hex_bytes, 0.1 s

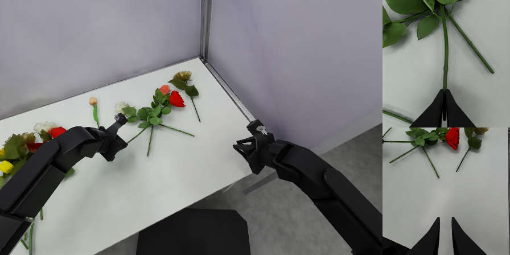R 148 476 209, -54 64 54, 71 0 71, 16. L -233 556 245, 30 89 34, 76 -1 -65, 5. Base. Camera 606, 1 87 50, 100 -1 0

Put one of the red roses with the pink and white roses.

800800800800800800D5F8147F580680480C800FFF800800800
